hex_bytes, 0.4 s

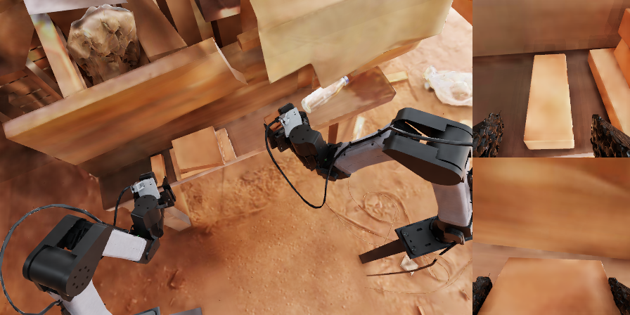R 24 770 467, -44 29 85, 88 -6 48, 82. L -371 837 309, -22 40 89, 97 1 24, 63. Camera 839, -12 90 41, 99 13 0

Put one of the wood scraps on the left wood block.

7FF8067FF8137FC80B8DC8057E48657F97FD80750D
